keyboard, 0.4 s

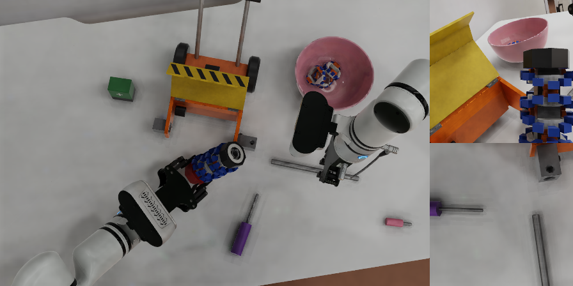R 199 907 191, -10 99 -5, 26 8 96, 19. L -34 918 184, 58 54 62, 55 30 -78, 44. Camera 975, 0 97 25, 100 0 0

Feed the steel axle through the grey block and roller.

R> d49 f22 s2 i4 q3 l2 x1 L> a8 r8 w13 i3 e3 j9 x43
